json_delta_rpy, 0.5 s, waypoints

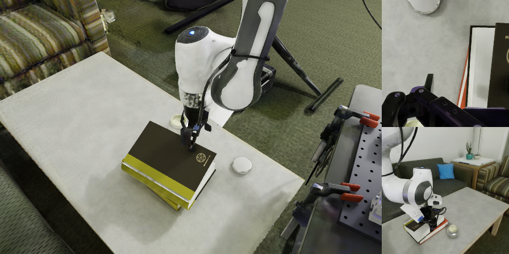R 501 -3 133, -9 -1 -100, 3 100 -1, 89. Camera 254 452 771, 35 -57 -75, -85 -53 0

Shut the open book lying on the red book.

{"arm": {"position": {"x": 4.4, "y": 2.0, "z": -45.0}, "rotation": {"roll": 0.8, "pitch": -2.1, "yaw": 1.0}}}
